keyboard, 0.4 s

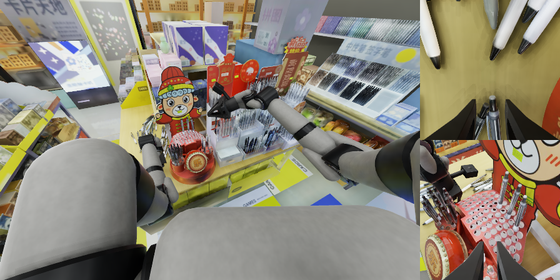R 6 345 515, -84 53 10, 13 1 99, 10. L -279 649 422, -6 99 14, 91 0 42, 24. Base. Camera 676, 1 71 71, 100 -2 0

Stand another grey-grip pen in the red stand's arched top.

L> d5 r20 s21 i4 e7 j1 B 0 0 -0.1
